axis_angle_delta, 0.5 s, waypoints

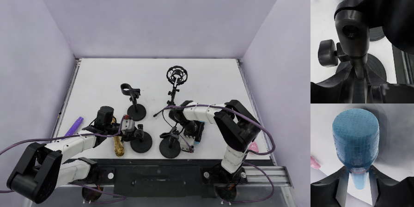R 229 -219 29, -4 -47 -88, 35 82 -46, 34. L 168 86 95, -2 -95 -30, -100 1 4, 16. Camera -112 11 858, 52 0 -86, 0 -100 0

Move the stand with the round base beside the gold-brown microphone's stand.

right position: -1.3 -1.0 0.3; rotation: -0.58 0.80 0.17 3.8; gripper: 0.0
left position: -0.5 -0.1 -0.2; rotation: -0.41 -0.77 -0.50 2.9; gripper: 0.0
